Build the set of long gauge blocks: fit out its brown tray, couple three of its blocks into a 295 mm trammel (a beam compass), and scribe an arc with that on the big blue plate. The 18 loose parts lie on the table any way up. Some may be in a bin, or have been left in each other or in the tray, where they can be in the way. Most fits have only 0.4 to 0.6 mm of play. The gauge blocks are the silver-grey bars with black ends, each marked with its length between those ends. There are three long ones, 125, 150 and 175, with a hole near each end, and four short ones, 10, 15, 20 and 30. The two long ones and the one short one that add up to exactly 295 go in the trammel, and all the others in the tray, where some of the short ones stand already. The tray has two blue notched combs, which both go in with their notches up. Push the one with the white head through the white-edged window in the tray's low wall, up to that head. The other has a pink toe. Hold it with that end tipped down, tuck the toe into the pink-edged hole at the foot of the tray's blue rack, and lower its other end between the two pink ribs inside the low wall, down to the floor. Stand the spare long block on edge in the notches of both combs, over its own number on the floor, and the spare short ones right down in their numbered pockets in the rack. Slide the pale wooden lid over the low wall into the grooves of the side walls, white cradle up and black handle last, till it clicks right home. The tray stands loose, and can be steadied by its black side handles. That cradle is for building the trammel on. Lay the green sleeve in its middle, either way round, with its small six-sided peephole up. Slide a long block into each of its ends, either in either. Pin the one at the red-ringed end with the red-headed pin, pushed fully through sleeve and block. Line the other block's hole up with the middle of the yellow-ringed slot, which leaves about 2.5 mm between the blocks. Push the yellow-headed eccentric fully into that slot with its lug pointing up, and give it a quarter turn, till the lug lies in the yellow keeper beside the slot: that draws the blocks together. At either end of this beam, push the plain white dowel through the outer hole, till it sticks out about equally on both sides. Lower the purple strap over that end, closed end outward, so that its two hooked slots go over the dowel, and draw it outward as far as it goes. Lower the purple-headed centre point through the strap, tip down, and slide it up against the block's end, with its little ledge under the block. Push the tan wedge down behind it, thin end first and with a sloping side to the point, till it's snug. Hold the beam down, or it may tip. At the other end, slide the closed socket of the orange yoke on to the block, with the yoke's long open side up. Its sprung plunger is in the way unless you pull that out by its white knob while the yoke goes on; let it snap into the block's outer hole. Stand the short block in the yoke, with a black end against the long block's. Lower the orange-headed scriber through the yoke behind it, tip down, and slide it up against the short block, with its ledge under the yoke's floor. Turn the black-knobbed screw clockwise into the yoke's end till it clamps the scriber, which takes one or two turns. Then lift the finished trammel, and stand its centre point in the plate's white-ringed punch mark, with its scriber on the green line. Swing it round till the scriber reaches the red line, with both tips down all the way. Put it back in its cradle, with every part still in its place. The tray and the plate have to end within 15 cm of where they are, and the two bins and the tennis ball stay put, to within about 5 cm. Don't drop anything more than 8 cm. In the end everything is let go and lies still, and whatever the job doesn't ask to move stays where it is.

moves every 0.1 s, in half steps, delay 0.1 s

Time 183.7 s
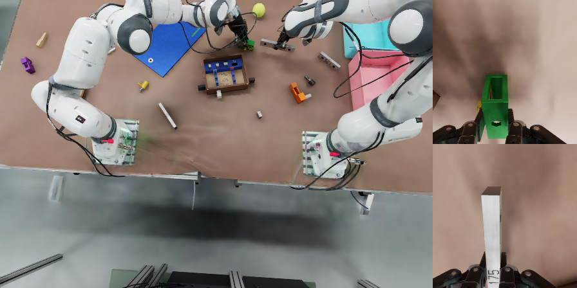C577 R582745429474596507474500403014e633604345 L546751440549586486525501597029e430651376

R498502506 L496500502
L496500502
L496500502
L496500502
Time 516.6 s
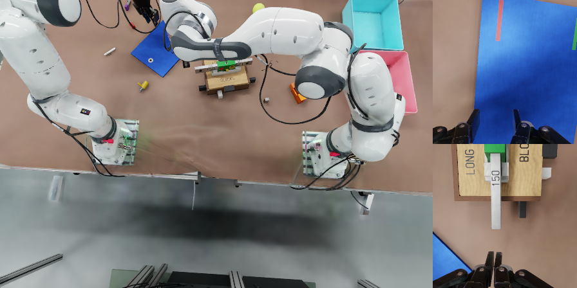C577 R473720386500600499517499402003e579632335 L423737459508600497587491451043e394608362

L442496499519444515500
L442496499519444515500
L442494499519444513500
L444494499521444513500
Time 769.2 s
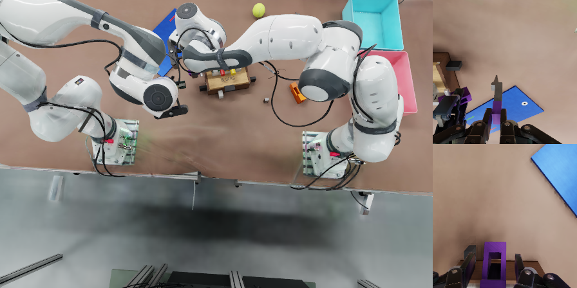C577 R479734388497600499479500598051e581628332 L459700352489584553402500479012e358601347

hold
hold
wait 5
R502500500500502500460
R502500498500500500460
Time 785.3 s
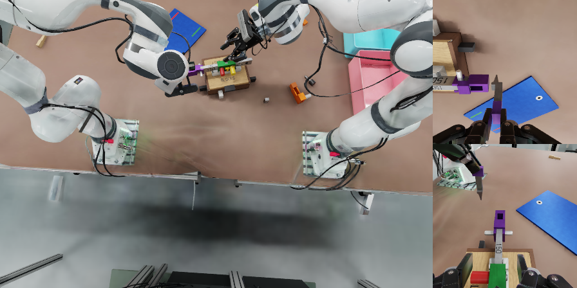C577 R512710395423562485480499598057e624599331 L468702373490586550402502478012e363599345

L542496558508502500490
L537496550508502500490
L535498542508502500490
L532498536506504502490
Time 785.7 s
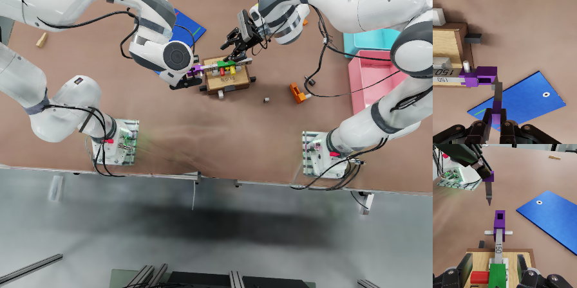C577 R512710395423562485480499598057e624599331 L472702380491586550403503477012e367598344

L528498534506504502490
L526498533506504502490
L526498533506504500490
L526498533506504500490
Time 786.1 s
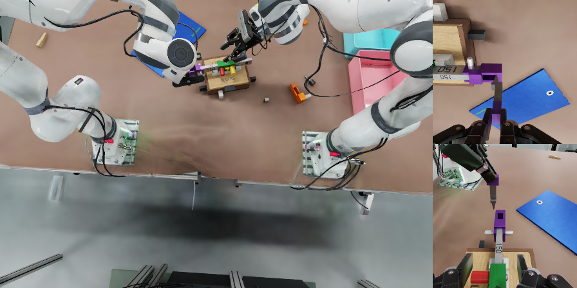C577 R512711395423562485480500598057e624599332 L474703383491586550403503478012e370597343

L522496529506504500490
L519494523506502502490
L517494519506502502490
L517494515506504500490e513502511
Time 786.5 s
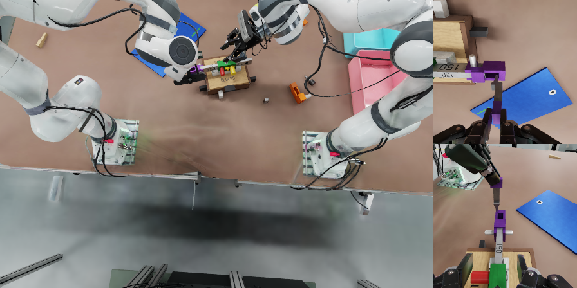C577 R512711395423562485480500598057e624599332 L475704385491586550403503478012e371596343

L515494513506504500490e511504511
L513494513506504500490
L511494511
L506494508
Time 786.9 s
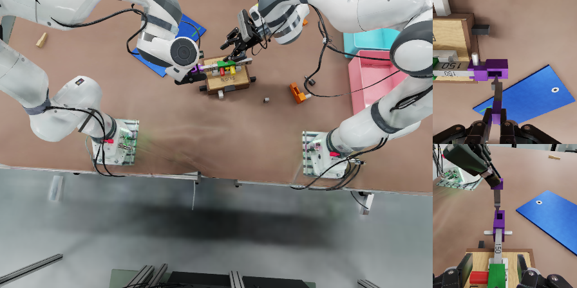C577 R512710395423562485480499598057e624599332 L476703386492585552402503479012e372597343

L502496504
hold
L496500500
L496500498
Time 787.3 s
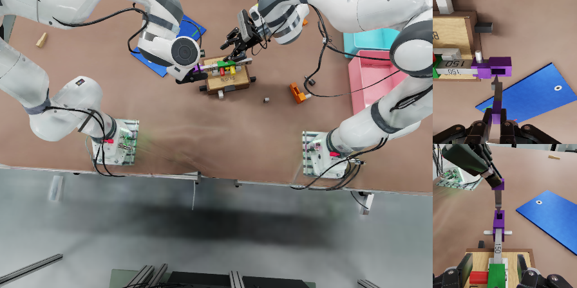C577 R512711395423562485480499598057e624599332 L477703387492585553402503480012e373597344

L496500498
hold
hold
hold
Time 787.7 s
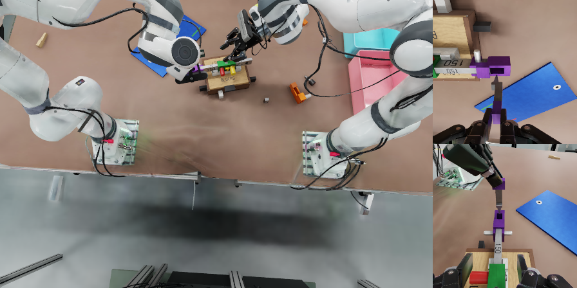C577 R512711395423562485480499598057e624599332 L477703387492584553402503480012e373597344

hold
L500512498
L502522498
L502524498
L502530498
L502534500
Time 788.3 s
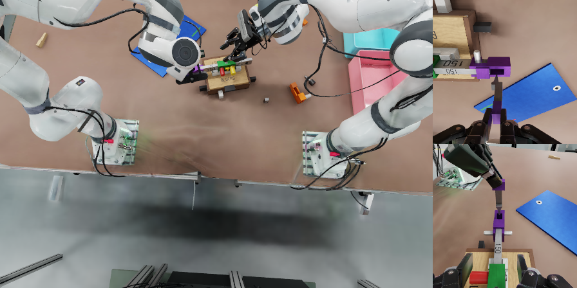C577 R512711395423562485480499598057e624599332 L477704387491584553402503479012e373597344

L504536500
L502536500
L502534500
L502528500
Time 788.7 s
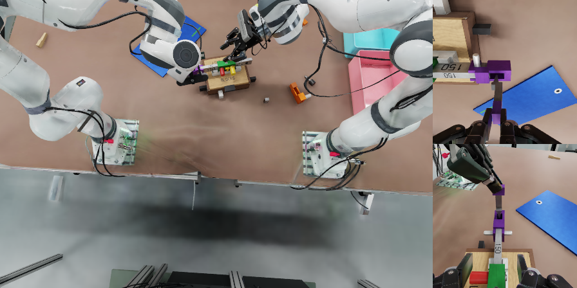C577 R512711395423562485480499598057e624599332 L477707387491585553402503479012e375596343

L502526500
L502526500
L502524500
L502520500
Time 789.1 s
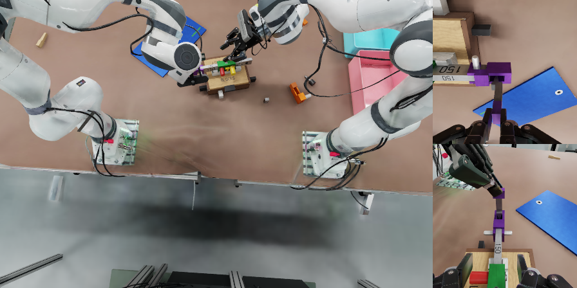C577 R512711395423562485480499598057e624599332 L477709387491584553402503479012e377596342

L502518498
L502514498
L502514498
L502514498
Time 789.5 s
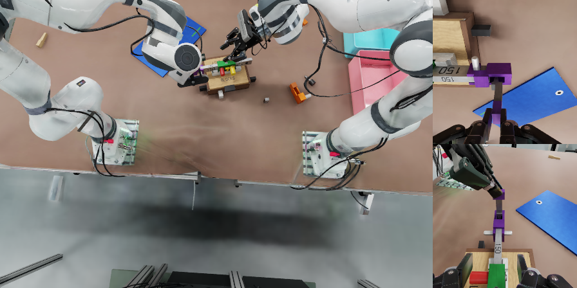C577 R512711395423562485480499598057e624599332 L477709387491584553402503479012e378596342

L500514500
L498510500
L498504502
hold
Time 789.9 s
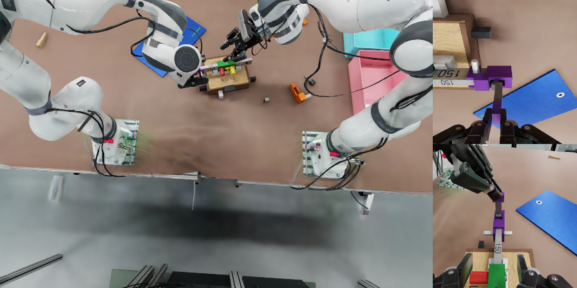C577 R512711395423562485480499598057e624599332 L477711387492584553402503480012e378596341

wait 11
L502500498
L502504498
L502506498
L502508498
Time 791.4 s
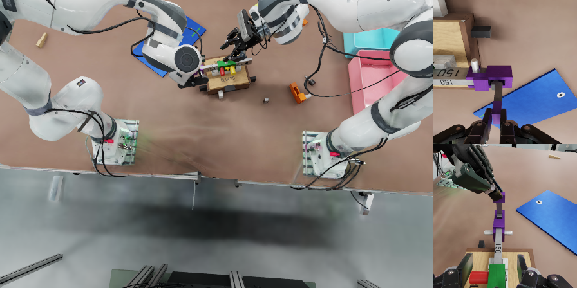C577 R512711395423562485480500598057e624599332 L477711387492584553402504480012e379595341

L500510498
L498514500
L498516500
L498518500
